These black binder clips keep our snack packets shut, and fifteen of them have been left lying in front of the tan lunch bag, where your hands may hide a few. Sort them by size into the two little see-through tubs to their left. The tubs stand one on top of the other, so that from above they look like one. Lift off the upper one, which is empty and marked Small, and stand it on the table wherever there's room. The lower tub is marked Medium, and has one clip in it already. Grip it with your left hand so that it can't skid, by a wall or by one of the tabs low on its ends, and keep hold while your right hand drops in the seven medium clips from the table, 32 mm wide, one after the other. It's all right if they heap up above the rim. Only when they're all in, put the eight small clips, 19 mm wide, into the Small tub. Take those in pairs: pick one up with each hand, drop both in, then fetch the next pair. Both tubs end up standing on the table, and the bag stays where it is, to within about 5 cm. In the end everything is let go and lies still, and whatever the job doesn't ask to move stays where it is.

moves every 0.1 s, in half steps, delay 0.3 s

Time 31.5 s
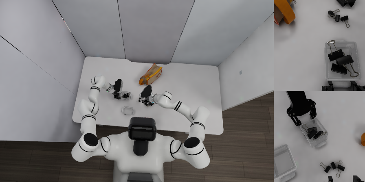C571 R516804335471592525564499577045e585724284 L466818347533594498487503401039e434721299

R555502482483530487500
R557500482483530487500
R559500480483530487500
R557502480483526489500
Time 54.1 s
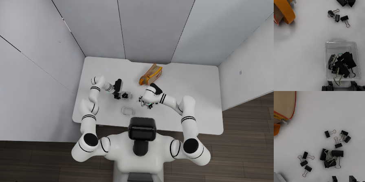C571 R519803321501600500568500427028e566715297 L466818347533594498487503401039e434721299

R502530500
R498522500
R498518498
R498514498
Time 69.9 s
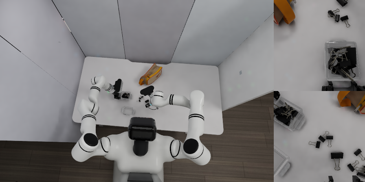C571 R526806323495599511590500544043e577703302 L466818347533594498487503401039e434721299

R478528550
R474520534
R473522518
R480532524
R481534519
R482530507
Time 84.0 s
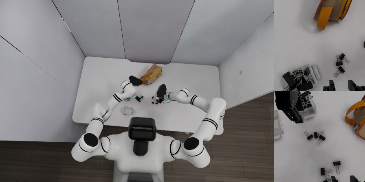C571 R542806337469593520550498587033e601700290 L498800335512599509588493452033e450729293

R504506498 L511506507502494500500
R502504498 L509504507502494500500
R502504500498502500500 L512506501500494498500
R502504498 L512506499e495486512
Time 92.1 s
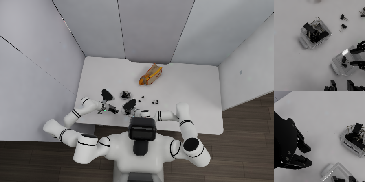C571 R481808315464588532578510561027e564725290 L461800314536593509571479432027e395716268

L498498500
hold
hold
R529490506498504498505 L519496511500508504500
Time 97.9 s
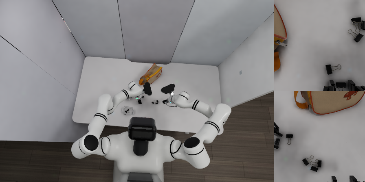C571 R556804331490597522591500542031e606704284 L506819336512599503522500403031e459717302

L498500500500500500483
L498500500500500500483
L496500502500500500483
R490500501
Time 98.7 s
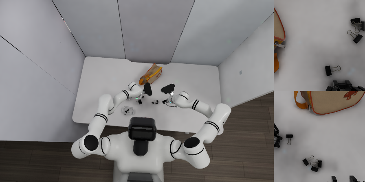C571 R556804332490597522591500542031e605704284 L506819336512599503522500402018e459717302

R472502500 L456436503
R474502500 L446442502
R482502499 L462462501
R482502499 L454476499
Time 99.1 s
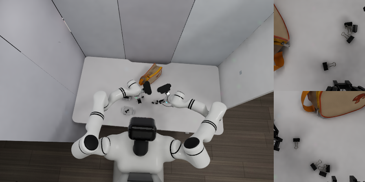C571 R549804332490597522591500542031e601706287 L504809335512599502522500402018e451713305

R480502501 L441480492
R472502500 L423478494
R482502499e484514503 L446486498
R482502499e484514503 L448496496
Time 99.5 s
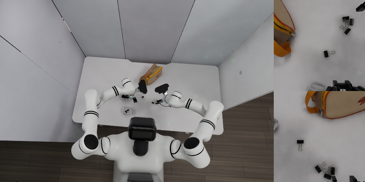C571 R546804332490597522591500542031e599708288 L496801334512599503521500402018e440710307

R480504499 L439500490
R474502500 L423502492
R482500501 L446502496e456508479
R480502499 L448504496e460510475
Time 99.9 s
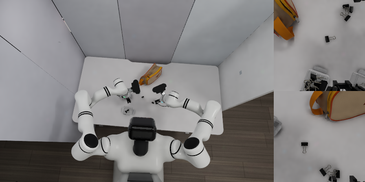C571 R542805332490597522591500542031e596710289 L484799333512599503521500402018e429709305

R474502500 L439508490
R472502500 L435510491
R468502500 L468504498
R464504501 L494500500
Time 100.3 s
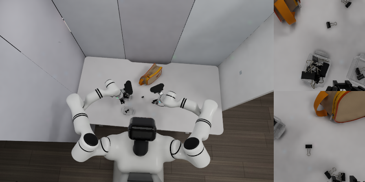C571 R538805333490597522591500542031e592711291 L472800332512599503521500402018e419710301

R458502499 L504498500
R460502501
R460502501e462518507
R460502501e462518505
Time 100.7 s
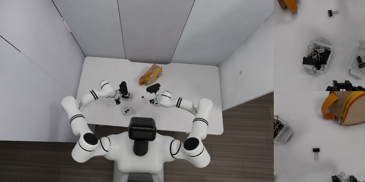C571 R531806333490597522591500542031e587712293 L466801331511599503522500402018e414710298

R472504496
R476502498
R478502502
R478500502
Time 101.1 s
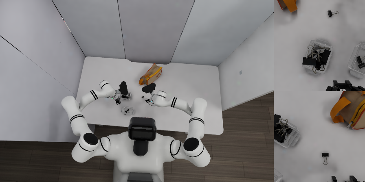C571 R524806333490597522591500542031e581715294 L466801331512599502522500402018e414710298

R480500499
R484500499
R484500499
R490500501
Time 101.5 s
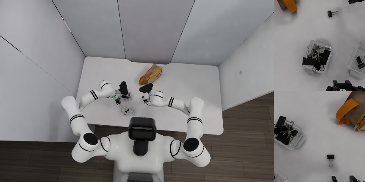C571 R521807334490597522591500542031e578715295 L466801331512599502522500402018e414710298

R488500501
R488500501
R486498501
R492498501
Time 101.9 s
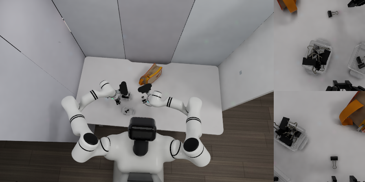C571 R518807334490597522591500542031e576715296 L466801331512599502522500402018e414710298

R496500500
hold
hold
hold
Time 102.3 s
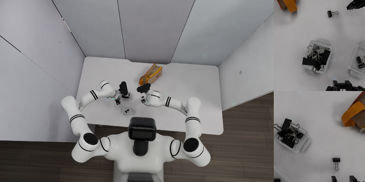C571 R517807334490597522591500542031e574716296 L466801331512599502522500402018e414710298

R488514521 L510502493500496498490
R477528542 L517506485500490494490
R473532538 L521508482499490492490
R472532524 L519508481499490492490
R481530515 L521508482499488492490
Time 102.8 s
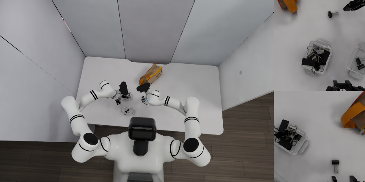C571 R516809337491597522591499542031e572716296 L467801330513599503524500403018e414710297

R485526509 L519508483497488492490
R490520505 L519508483499488490490
R492516503 L519506483499488490490
R492512501 L517508483497490492490
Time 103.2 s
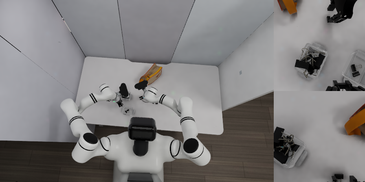C571 R513815343490597522591499542031e564717296 L471802327518598503532497405018e412713294

R494510500 L517506487499490492490
R494506500500500500486 L519506485499488492490
R496504500500502500486e494490506 L519508483499488492490
R496502498500500500473e497488508 L519508483499488492490
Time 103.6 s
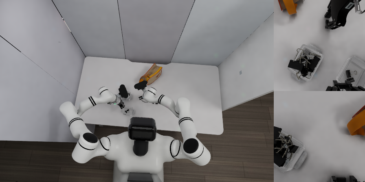C571 R512819344490597522591500542031e561718296 L474803324524597504540494408018e410716291

R500498504500500500480 L519508483497488490490
R500498504500500500482 L519510483497490490490
R500498502500500500482 L521510482499488492490
R494472496500500500482 L519510483499490492490
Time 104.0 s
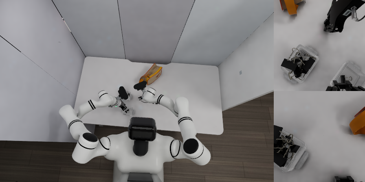C571 R512820343490597522591500542018e560717296 L478804321529595506547491412018e409719287

R489450491 L517510483498492494490
R496460496 L509508491
R496474494 L508506493e505514488
R487478485 L504506496500498498490e503512486
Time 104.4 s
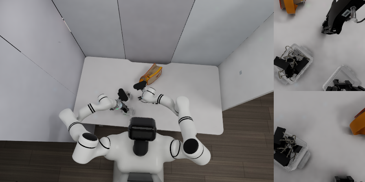C571 R510816342490597521591500542018e561716297 L481806318534594508553487416018e408722282

R481478483 L502506496
R489484489 L502504498
R491486491e501484510 L504504498
R493488492e501484510 L502504498
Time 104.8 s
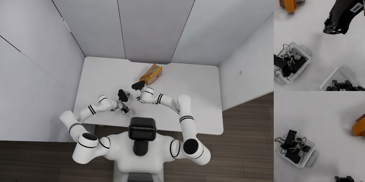C571 R508810340490597522591500542018e562713299 L482807317535593508555486418018e409724280

R494490494 L502504498
R496492494 L502504498500498498490
R496494494 L500504498
R496492496 L500504498
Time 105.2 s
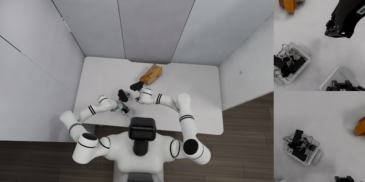C571 R506808338490597522591500542018e561711300 L482807316536593508555486418018e409725280

R496492494
R498496496
hold
hold
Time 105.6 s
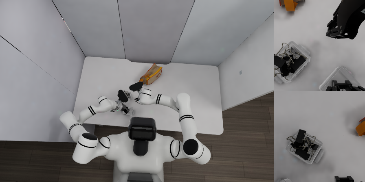C571 R504806336490597522591500542018e561711300 L482808316536593508555486418018e409725279

hold
L500502500500500500514
L500502500500500500510
L500500498500500500507
hold
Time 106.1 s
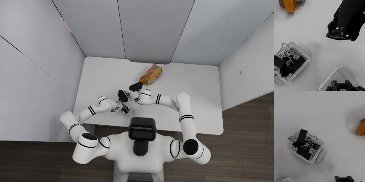C571 R504806336490597522591500542018e561710301 L483808316536593508555486418019e409725279

R481500481502496504490 L474484500
R459500463505490508490 L448468502
R459502461502490506490 L444472506
R461502463502490506490 L438482503
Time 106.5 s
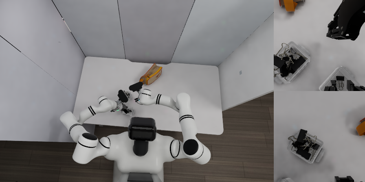C571 R504806336490597522591500542018e561711300 L482807316537593508555485418027e408725279

R457500459503488508490 L432484503
R452502453503486510490 L422484506
R472502474502492506490 L452490504
R474502472500492504490 L464494503e487494481
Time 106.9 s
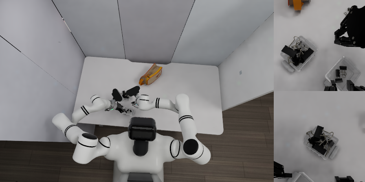C571 R496805329484596524588502548018e560712300 L472802317537593508554486417027e401720276

R470502470502492506490e490498501 L468492502e489496481
R465502462502490506490e490498501 L464496499
R470498474502492506490 L470496498
R477500482500494504490 L478496500
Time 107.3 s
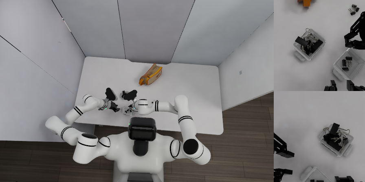C571 R490806323479595525584505553018e559714298 L463800318537593509555486417027e396716272

R483504483500496504490 L488498501
R487508485 L494498500
R487508485500496502490e490494503
R487506487e490490505
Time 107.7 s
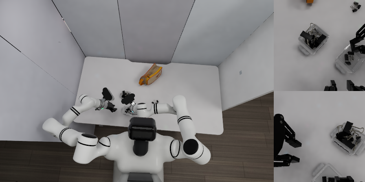C571 R485806319475593525582507557018e558714298 L458799317536593508555486418027e394714270

R487502491500496502490
R489504491
R491504491500496502490
R493506492500498502514
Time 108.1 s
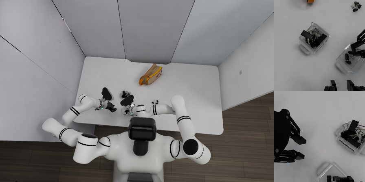C571 R483807317473593525581507559018e556714298 L458799317536593508555486418027e394714270

R498506494500500502510
R498504494500500500507
R498502494e496494504
R498500496
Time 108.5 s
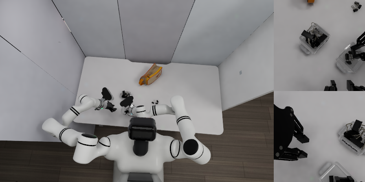C571 R482808316472593525580508560023e556714298 L458799318536593508556486418027e394714270

hold
hold
R526490502494506498500 L500500500
R555480506490514495500 L502502500
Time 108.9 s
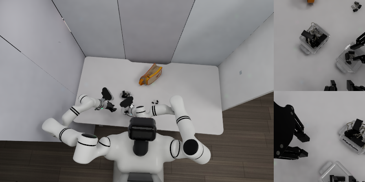C571 R482808315472593525580507560027e556714298 L457799318536593508556486418027e394714270

R557484512494516494500 L502502500
R559494512494516494500 L522502504500494502500
R567500509489518493500 L545506507502490502500
R579500514487520491500 L561504508504492502500
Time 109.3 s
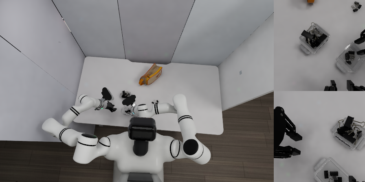C571 R488806316475594523583508555027e560712300 L457799318536593508556486418027e395714270

R577500510487520491500 L563504507504488502500
R577500510487522491500e542502493 L569504511506486502500
R571500509489522493500e539504491 L567504509506488502500
R575502505487522493500 L569504509506488504500
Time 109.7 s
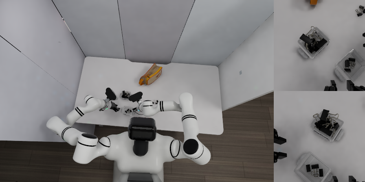C571 R501805317482597518590508544027e567710301 L465800318533593512563487423027e398718273

R575500507487522491500 L571504509506484504500e569550517
R575500513489522491500 L573502507506486502500e575550513
R573500509489520493500 L573504505504486502500
R575500509487520493500 L571504507504484504500
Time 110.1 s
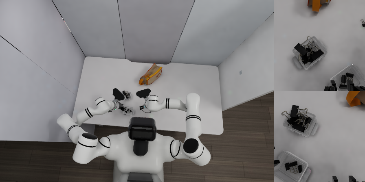C571 R515805319490599512595506529027e574709300 L477802321529594519572492431027e408726277

R577500510487520493500e531502488 L571504507504484504500
R547498507494512494500e519506491 L546502503502494500500
R534502499496508496500 L544502503502494500500
R528500502496508498500 L543504507502488504500
